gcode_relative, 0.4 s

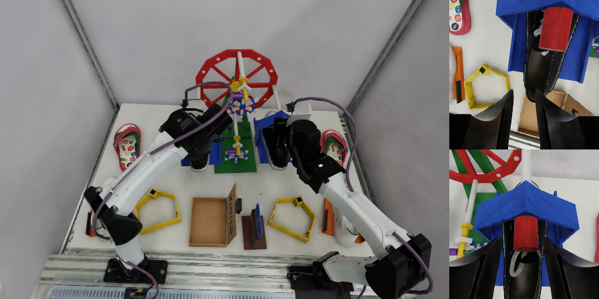R 397 -158 294, 95 9 -30, 10 -99 0, 51. L 309 132 292, 62 24 -74, 23 -96 -12, 24. Camera -127 33 931, 57 0 -82, 3 -100 3

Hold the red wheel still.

T1 G91 G1 X0.2 Y0.0 Z0.2 A-0.3 B0.1 C-0.3 S50.3
T2 G91 G1 X0.0 Y0.0 Z0.0 A0.0 B0.0 C0.0 S23.0
